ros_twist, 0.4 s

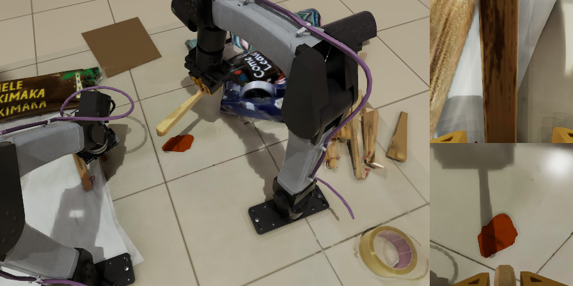R 305 -141 185, 7 8 -99, -86 -50 -10, 12. L 336 177 32, 47 21 -86, 41 -91 0, 43. Camera -133 -8 697, 48 -16 -86, -34 -94 -1

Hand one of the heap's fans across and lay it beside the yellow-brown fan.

right_twist: {linear: {x: -0.003, y: -0.001, z: 0.001}, angular: {x: 0.01, y: 0.02, z: 0.00}}
right_gripper: {position: 0.000}
left_twist: {linear: {x: -0.002, y: 0.000, z: -0.002}, angular: {x: 0.00, y: 0.01, z: 0.00}}
left_gripper: {position: 0.044}
